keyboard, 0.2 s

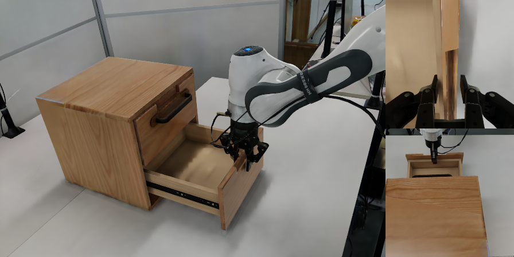R 83 637 790, -5 100 2, 87 6 -49, 34. Camera 765, -5 53 84, 100 9 0

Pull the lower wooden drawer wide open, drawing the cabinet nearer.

> d7 s5 x1
